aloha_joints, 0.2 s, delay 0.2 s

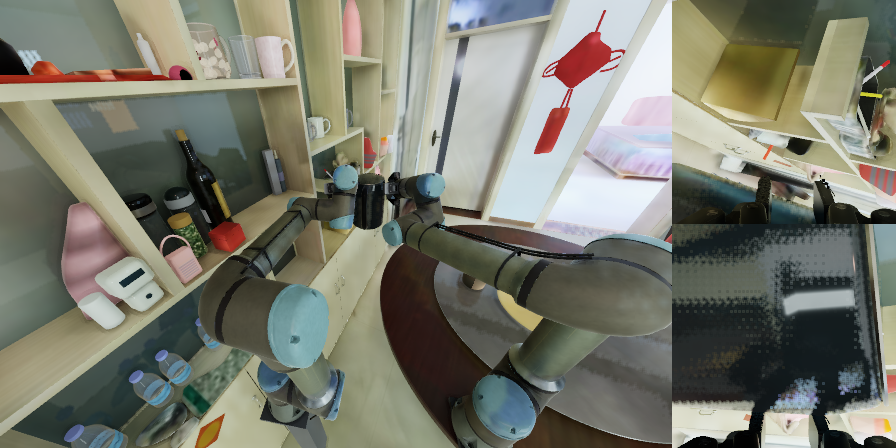R joints -50 -90 -100 -15 76 105, 636 -32 519, 83 38 -40, 42 4 91, 31. L joints -98 -84 -99 -31 102 79, 602 139 522, 84 9 -54, 52 13 84, 30. Camera -247 21 915, 82 18 -54, 16 -98 -8
[-1.706, -1.465, -1.730, -0.541, 1.773, 1.372, 0.34, -0.873, -1.569, -1.751, -0.261, 1.331, 1.835, 0.35]

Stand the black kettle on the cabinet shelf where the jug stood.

[-1.701, -1.422, -1.719, -0.594, 1.789, 1.358, 0.34, -0.841, -1.559, -1.714, -0.299, 1.353, 1.829, 0.34]
